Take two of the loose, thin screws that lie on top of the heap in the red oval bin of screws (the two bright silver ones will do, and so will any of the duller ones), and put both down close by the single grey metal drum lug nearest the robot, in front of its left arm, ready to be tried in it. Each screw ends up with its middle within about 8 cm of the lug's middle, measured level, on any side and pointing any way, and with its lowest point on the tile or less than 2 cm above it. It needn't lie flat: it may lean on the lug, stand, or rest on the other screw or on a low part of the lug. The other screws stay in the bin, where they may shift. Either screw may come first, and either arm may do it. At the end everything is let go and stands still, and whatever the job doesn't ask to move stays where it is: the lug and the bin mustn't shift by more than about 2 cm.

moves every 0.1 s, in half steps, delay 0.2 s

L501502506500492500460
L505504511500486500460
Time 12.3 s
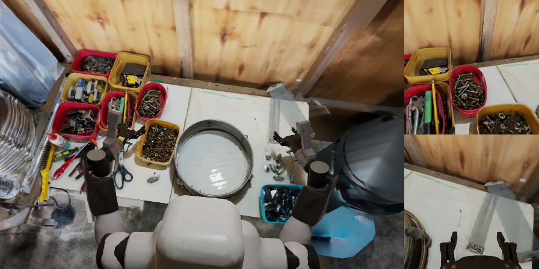C570 R587753349482556581598500521070e575747226 L429754356526558577595499469071e424744229

L518508527498472500460
L521510538496458501474
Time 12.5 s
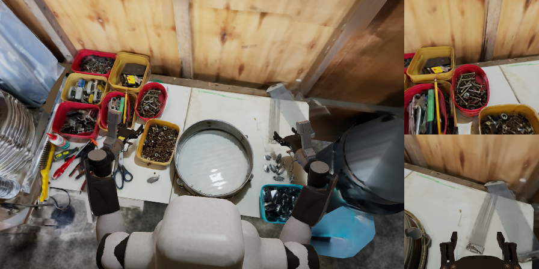C570 R587753349482556581598500521070e575747226 L429754357521558578597499474039e428746230

L537508547495456497486
L538510553493454495495
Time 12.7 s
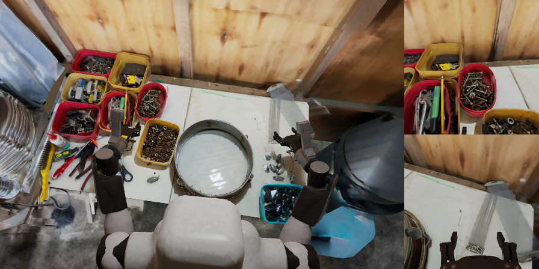C570 R587753349482556581598500521070e575747226 L428756360507560580600501491018e437748234

L542516558490454494500
L545518562488454492500
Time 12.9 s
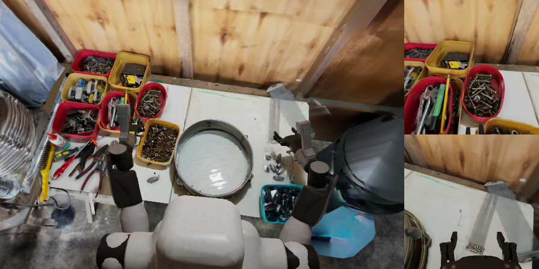C570 R587753349482556581598500521070e575747226 L430758365492562578600502509014e451748241

L546520568481456490500
L537526574474452492500e508458627
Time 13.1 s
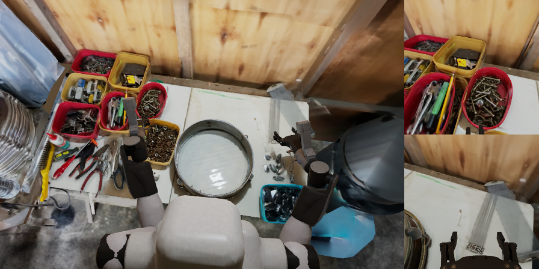C570 R587753349482556581598500521070e575747226 L434760370482565574597499525014e460746249

L542528579469456489500e500444646
L542528579464460485500e501426653
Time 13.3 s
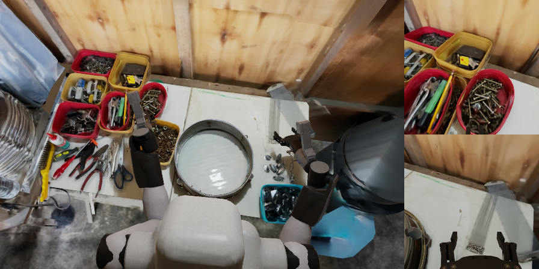C570 R587753349482556581598500521070e575747226 L436762375475570567593498536014e462744257

L532518562469472489500e499430625
L520502545480486494500e498446584
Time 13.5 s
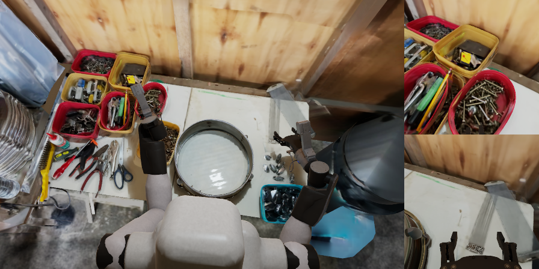C570 R587753349482556581598500521070e575747226 L440766382471578556587498549014e462739269

L505496521494494499500
L499498506
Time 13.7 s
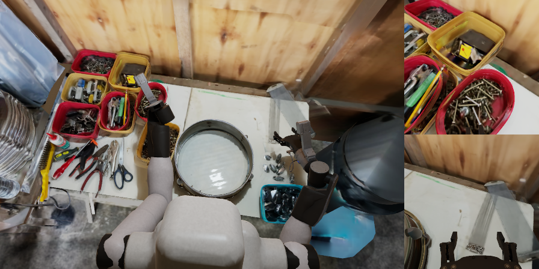C570 R587753349482556581598500521070e575747226 L442766386470583548584499554014e462734277

hold
hold
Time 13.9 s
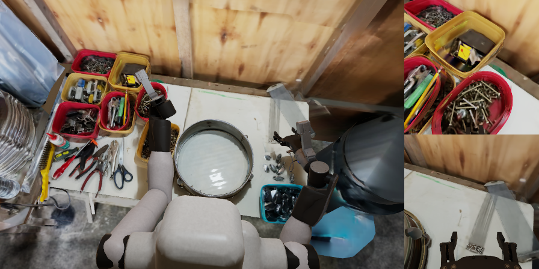C570 R587753349482556581598500521070e575747226 L442766387470583547584499555014e462732280

hold
L497510503495494497500
L495522505490486494500
L493542514488482490500
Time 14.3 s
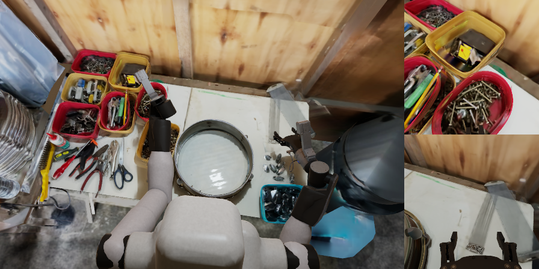C570 R587753349482556581598500521070e575747226 L442767387469583546583500556014e462731281

L491556523487480489500
L486550520492488493500e469472536
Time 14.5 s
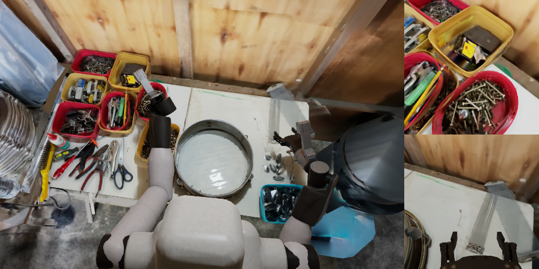C570 R587753349482556581598500521070e575747226 L441771388469586540579500562014e462728284

L485536516e466488520
L484526512
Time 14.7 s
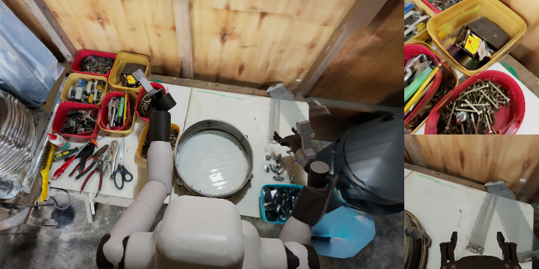C570 R587753349482556581598500521070e575747226 L441776391470589536575499566014e460725288

L492522508
L497514505500500500495
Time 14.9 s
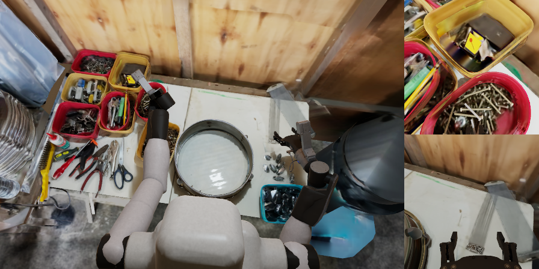C570 R587753349482556581598500521070e575747226 L439779392469588536575500566014e457724289

L498508500500500500495
L500508498500500500489
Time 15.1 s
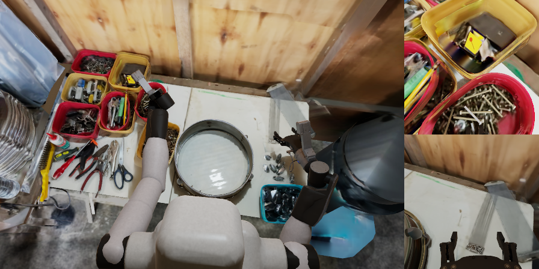C570 R587753349482556581598500521070e575747226 L438780393469588536575500566012e457724290

L502508498500500500492
L500498498e486502501
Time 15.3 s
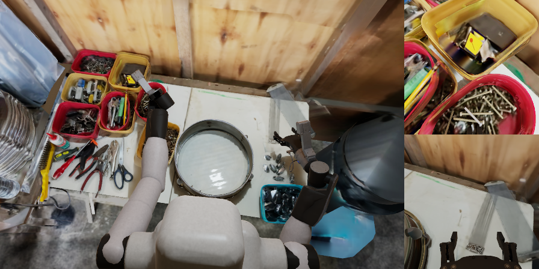C570 R587753349482556581598500521070e575747226 L438781393469588536575500566005e457724290

L502488498e486500501
L496462499
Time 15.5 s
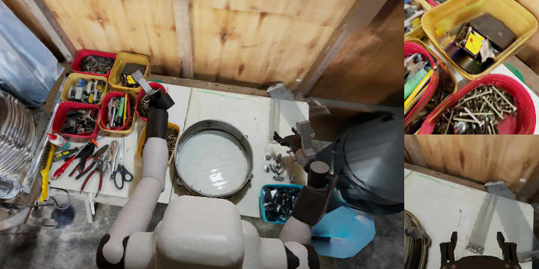C570 R587753349482556581598500521070e575747226 L439781392470588536575499566005e456724290

L498438502
L503426495
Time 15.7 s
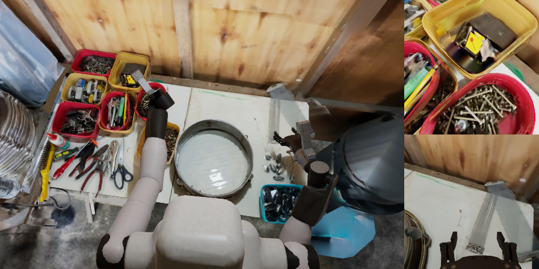C570 R587753349482556581598500521070e575747226 L438778392468588535575501566005e455724290

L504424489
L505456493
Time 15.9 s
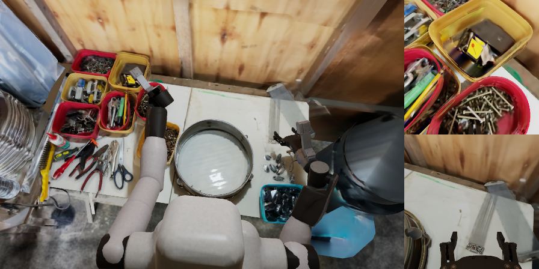C570 R587753349482556581598500521070e575747226 L438770391468588535575501566000e456724290

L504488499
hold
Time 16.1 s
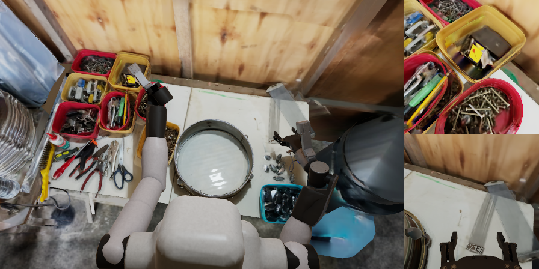C570 R587753349482556581598500521070e575747226 L438765391468588536575500566000e457724290

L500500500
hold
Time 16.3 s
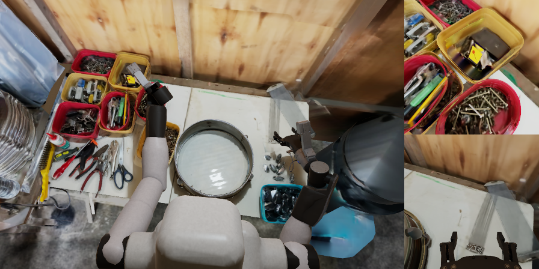C570 R587753349482556581598500521070e575747226 L438765390469588536575500566000e458723290

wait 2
L509508504502492498514
L520516508503486497513
L534528513505482495511
L540534516505476493500
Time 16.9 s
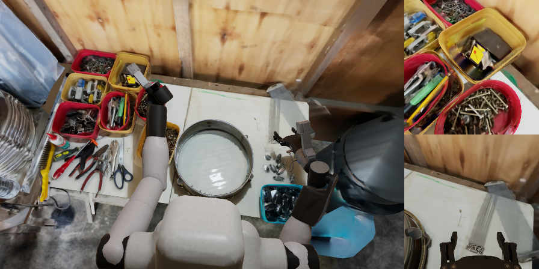C570 R587753349482556581598500521070e575747226 L439766391468588535571498570012e458723291

L527544519503482495500
L513552524503488497500
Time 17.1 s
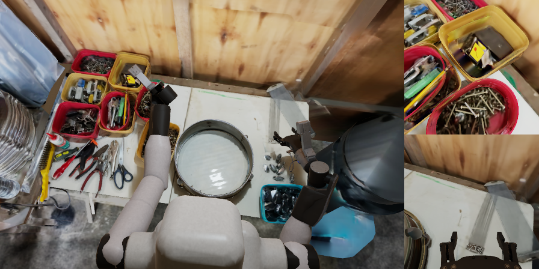C570 R587753349482556581598500521070e575747226 L442770393467588534564495577013e460720292

L495544515500494500500
L488530511
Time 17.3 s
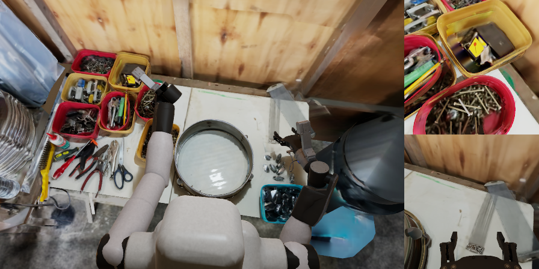C570 R587753349482556581598500521070e575747226 L444775395467588534560492579013e460717294

L488520509
L489520507
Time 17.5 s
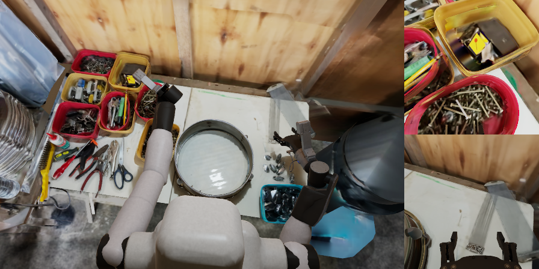C570 R587753349482556581598500521070e575747226 L444778397467588533560492580013e459715296

L495516503
L496512499
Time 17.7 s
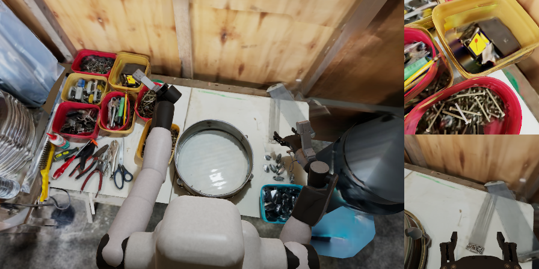C570 R587753349482556581598500521070e575747226 L443780397466588534560493580013e458714297

L499512496498500500487e486502501
L499512494498500500487e484502502
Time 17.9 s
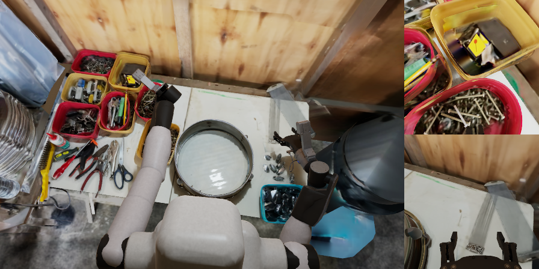C570 R587753349482556581598500521070e575747226 L443780398466588534560492580013e458713298

L495500495498502502495
L495490495
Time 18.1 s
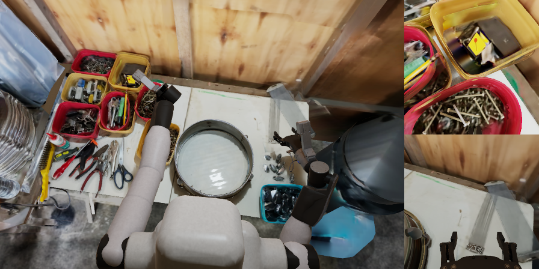C570 R587753349482556581598500521070e575747226 L443781398467588534560492580004e457713298

L495464497
L498442500
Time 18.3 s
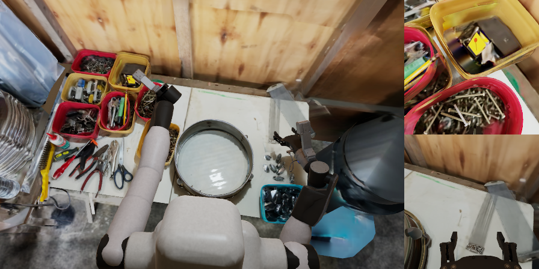C570 R587753349482556581598500521070e575747226 L443780397467588533560493579004e456714297

L499430496
L503428487
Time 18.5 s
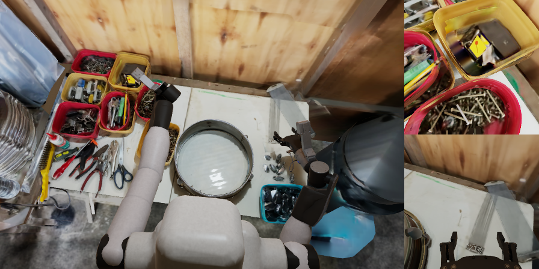C570 R587753349482556581598500521070e575747226 L442774397466588533560494580004e456715297

L504458491
L504488499
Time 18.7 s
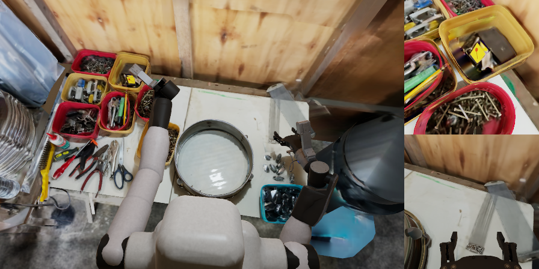C570 R587753349482556581598500521070e575747226 L442766396466588533560494580004e457716296

L503504497
L502502498
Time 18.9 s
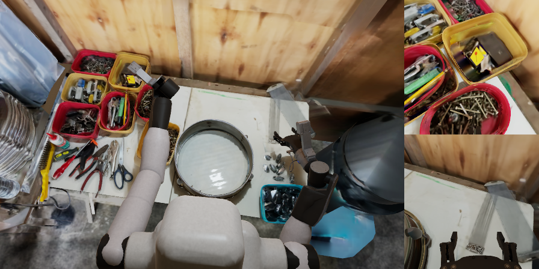C570 R587753349482556581598500521070e575747226 L442765396466588534560493579004e457716296

hold
hold
hold
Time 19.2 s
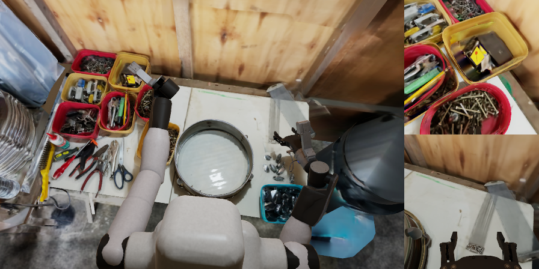C570 R587753349482556581598500521070e575747226 L442765395466588534560493579004e457716295

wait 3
L500500490500506502497
L497500478503512503497
L493504450506526507497
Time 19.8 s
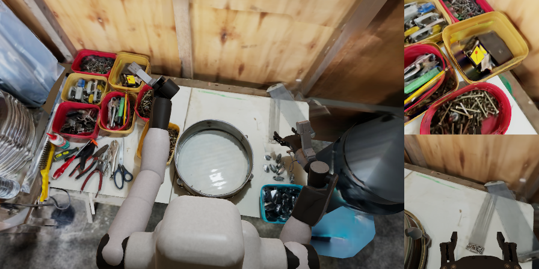C570 R587753349482556581598500521070e575747226 L442764395467588534562493578004e457718294

L490506428506540509497
L487510415508544508497
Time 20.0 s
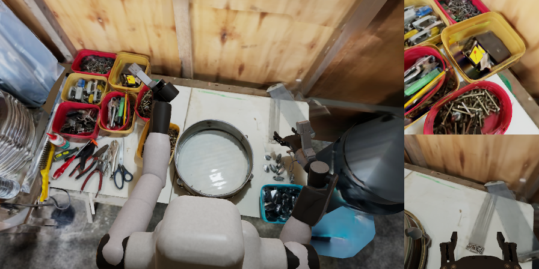C570 R587753349482556581598500521070e575747226 L442764391468586539569493572004e458725288

L482506412510546508497
L480504410508546508497
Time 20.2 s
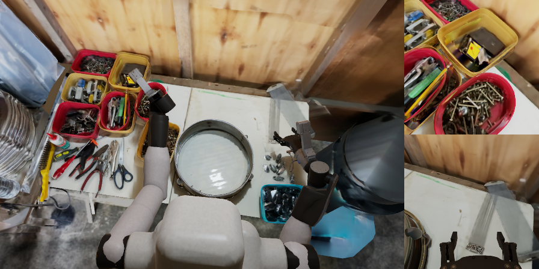C570 R587753349482556581598500521070e575747226 L441765383473584546580493559004e456734278

L480504410508546510497
L482504410510548508497e368530384
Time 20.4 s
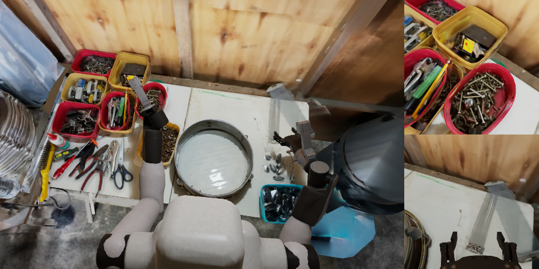C570 R587753349482556581598500521070e575747226 L440765374480582553590493544004e450741266

L482506408510550508497e332502382
L473504406508548510497
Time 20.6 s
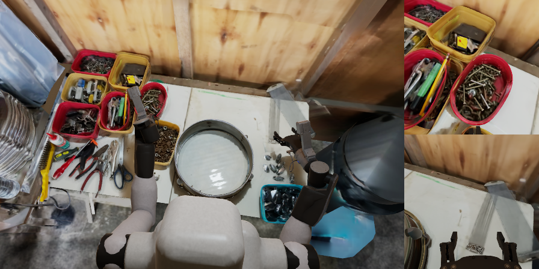C570 R587753349482556581598500521070e575747226 L440765366490580559596492527004e438745255

L479506404506550509497
L475506405504550507497e309380395
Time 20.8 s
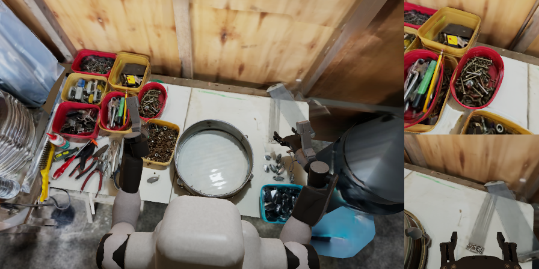C570 R587753349482556581598500521070e575747226 L438765357499577564599494509004e422743243

L473506406502550508497e325344406
L472508404500550510497
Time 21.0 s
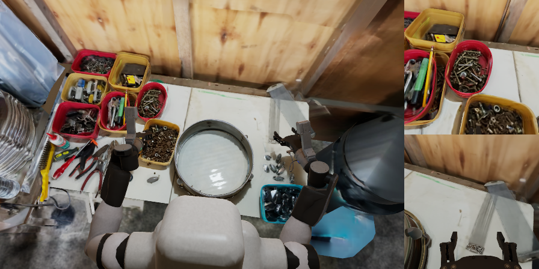C570 R587753349482556581598500521070e575747226 L437764348511575565599493491004e404732232

L476510401500550510497
L478512400498550509497
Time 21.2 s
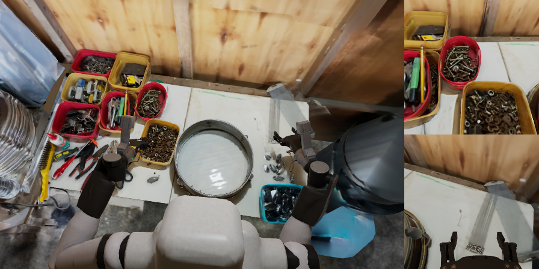C570 R587753349482556581598500521070e575747226 L436764339522574564596496472004e390717224

L480514400493550508497
L477518398495550505497
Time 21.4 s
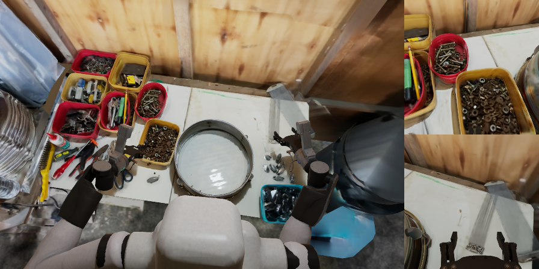C570 R587753349482556581598500521070e575747226 L434764330532574559589498455004e384704216

L477518398497548505497
L476534411495530505497
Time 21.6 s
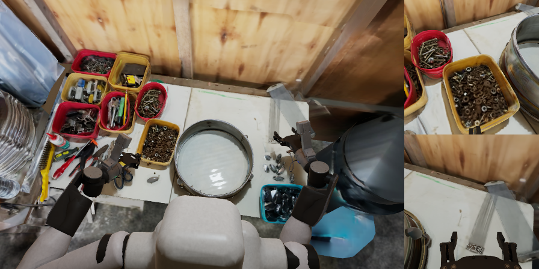C570 R587753349482556581598500521070e575747226 L434764320542575552578499438004e383696210

L482544428497516503497
L492538453498508500497e519506467
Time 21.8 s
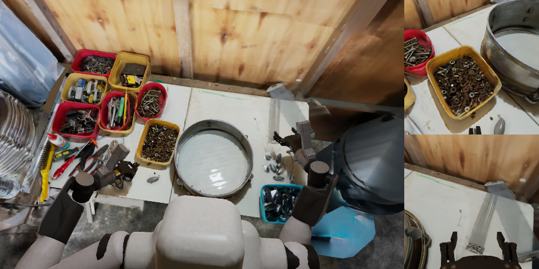C570 R587753349482556581598500521070e575747226 L431767311546576545570500428004e384692205

L495528470e517516476
L502510491
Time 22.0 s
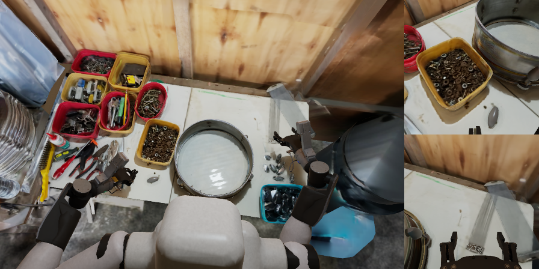C570 R587753349482556581598500521070e575747226 L430771305547577543567500426004e385691202

L502504498
hold
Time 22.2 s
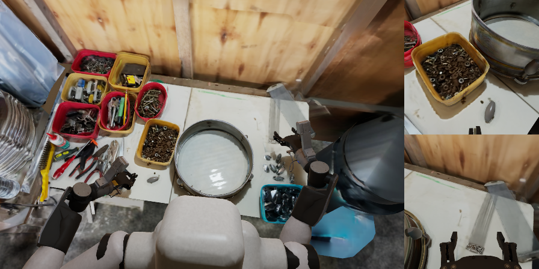C570 R587753349482556581598500521070e575747226 L430772304548576543567500426004e386692200

hold
hold
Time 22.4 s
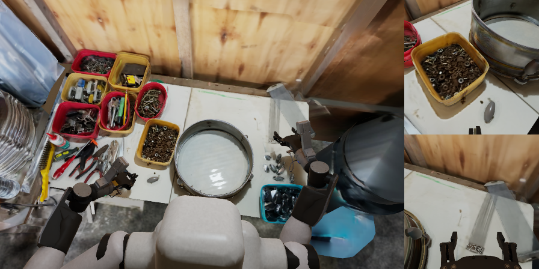C570 R587753349482556581598500521070e575747226 L430773304548576543567500426004e387692200

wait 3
L520506487500508500497
L539512475500516500497
L563518459498528498497
L575522452498534498497
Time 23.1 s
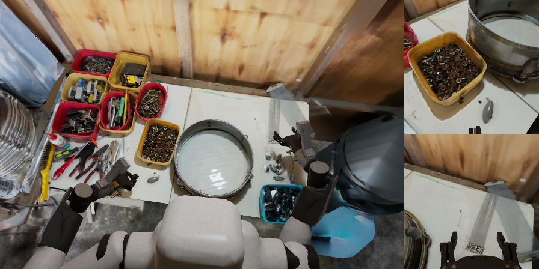C570 R587753349482556581598500521070e575747226 L434774302550576541563500423004e386692201

L565540459500528500497e491510525
L548554469500520500497e492520528
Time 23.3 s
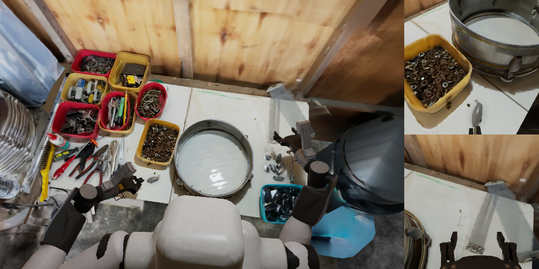C570 R587753349482556581598500521070e575747226 L441776298554577534553500415004e385691203

L524548487500508498497
L507538496
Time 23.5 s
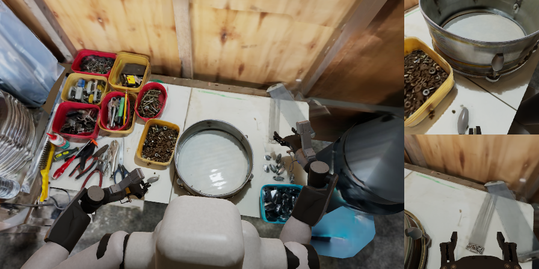C570 R587753349482556581598500521070e575747226 L446781294557576530547500412004e384693206

L500528502
L500520502
